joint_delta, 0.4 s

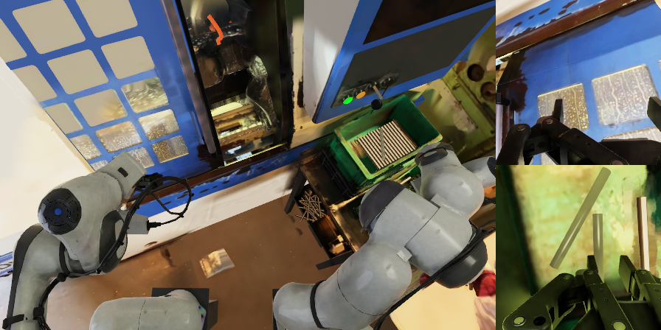R joints -29 29 -21 -115 26 133 -4, 395 -630 53, 4 17 -98, 90 42 11, 29. L joints 2 -64 7 -161 5 127 5, 351 260 391, 49 0 -87, 2 100 1, 88. Camera 76 -40 1143, 38 2 -93, 1 -100 -1

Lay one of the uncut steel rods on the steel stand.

R492534510507521525490499
